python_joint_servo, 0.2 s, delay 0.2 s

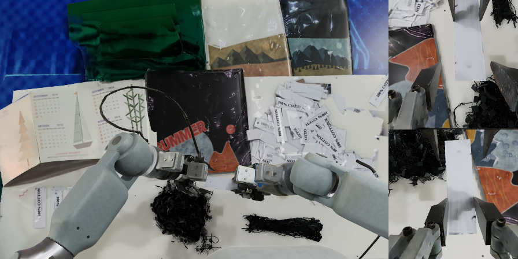R joints -38 41 -42 104 15 -33 -27, 285 -37 98, 6 50 -86, 99 -13 0, 30. L joints 56 -56 7 -90 14 8 64, 297 27 91, -9 -64 -76, -99 14 0, 56. Camera 102 71 1408, 25 0 -97, -1 -100 0
right.servo_j([-0.664, 0.719, -0.733, 1.814, 0.255, -0.573, -0.477])
right.gripper.move(0.030)
left.servo_j([0.985, -0.985, 0.123, -1.579, 0.252, 0.137, 1.112])
left.gripper.move(0.056)

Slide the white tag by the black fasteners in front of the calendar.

right.servo_j([-0.664, 0.715, -0.733, 1.817, 0.253, -0.572, -0.473])
right.gripper.move(0.026)
left.servo_j([0.982, -0.991, 0.126, -1.577, 0.255, 0.142, 1.109])
